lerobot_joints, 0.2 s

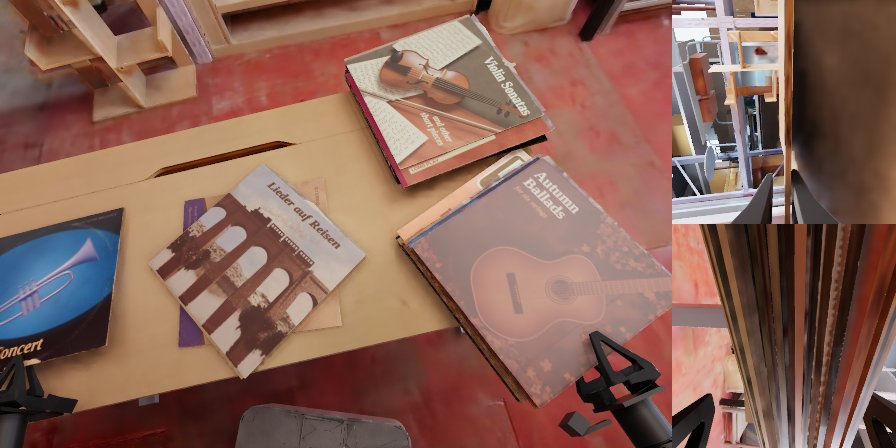R joints 35 -38 -11 83 71 35 -34, 376 -482 30, 87 46 -15, 13 7 99, 89. L joints -57 32 6 -106 -45 17 -35, 247 488 55, 94 32 -14, -14 -4 -99, 11. Camera 280 -152 725, 37 14 -92, 11 -99 -10
{"right_j1.pos": 35.1, "right_j2.pos": -37.8, "right_j3.pos": -10.5, "right_j4.pos": 82.6, "right_j5.pos": 70.9, "right_j6.pos": 34.6, "right_j7.pos": -33.7, "right_grip.pos": 99, "left_j1.pos": -56.9, "left_j2.pos": 31.6, "left_j3.pos": 6.4, "left_j4.pos": -105.6, "left_j5.pos": -45.5, "left_j6.pos": 17.1, "left_j7.pos": -34.8, "left_grip.pos": 13}

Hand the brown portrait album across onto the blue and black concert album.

{"right_j1.pos": 32.5, "right_j2.pos": -37.6, "right_j3.pos": -7.9, "right_j4.pos": 78.4, "right_j5.pos": 73.0, "right_j6.pos": 34.4, "right_j7.pos": -36.3, "right_grip.pos": 100, "left_j1.pos": -57.8, "left_j2.pos": 32.6, "left_j3.pos": 7.2, "left_j4.pos": -107.3, "left_j5.pos": -44.4, "left_j6.pos": 17.7, "left_j7.pos": -30.4, "left_grip.pos": 59}
